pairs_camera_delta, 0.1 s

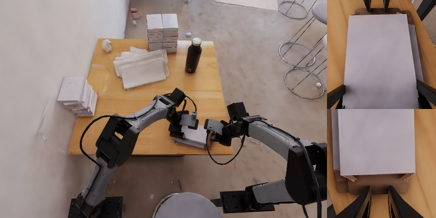R 237 133 836, -41 34 85, 28 -84 47, 26. L 107 100 850, 55 55 63, -27 83 -49, 85. Camera 818, 1 -49 -87

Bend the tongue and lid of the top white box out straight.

R: position x=+0 y=+4 z=+3 rotation rx=-0.9 ry=-0.7 rz=-0.2 grip=-1 | L: rotation rx=-0.1 ry=+0.1 rz=+0.0 grip=-2
